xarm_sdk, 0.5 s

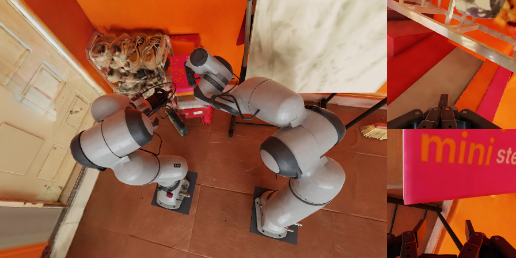R 548 168 514, 48 3 -88, 81 36 46, 61. L 471 404 425, 86 -36 -37, 48 31 82, 0. Camera -106 -2 1326, 37 20 -91, 24 -96 -12
right.set_servo_cartesian([547.8, 167.6, 514.1, 152.3, 8.5, 109.7])
right.set_gripper_position(591)
left.set_servo_cartesian([470.8, 404.0, 425.0, 114.1, 26.3, 78.3])
left.set_gripper_position(0)

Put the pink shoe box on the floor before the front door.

right.set_servo_cartesian([588.7, 196.5, 541.8, 165.6, -5.0, 111.4])
right.set_gripper_position(848)
left.set_servo_cartesian([488.1, 405.7, 481.0, 126.3, 25.0, 83.9])
left.set_gripper_position(1)
